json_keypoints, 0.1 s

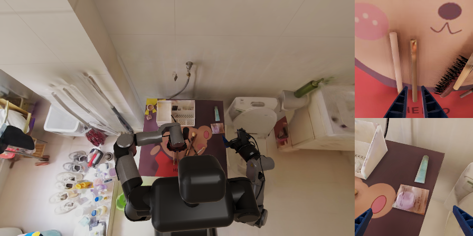R 343 -301 166, 78 25 -57, 29 -96 -2, 101. L 278 40 63, -10 0 -99, -3 -100 0, 16. Camera 36 49 1273, 37 -2 -93, -7 -100 -1
{"right": {"points": [249.9, -331.1, 235.2, 325.6, -243.2, 167.4, 361.3, -358.8, 165.3]}, "left": {"points": [290.4, 39.6, 182.1, 277.8, 21.8, 62.7, 278.9, 58.1, 62.7]}}

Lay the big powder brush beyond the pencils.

{"left": {"points": [292.5, 37.0, 182.1, 279.6, 20.2, 62.7, 281.1, 55.1, 62.8]}}
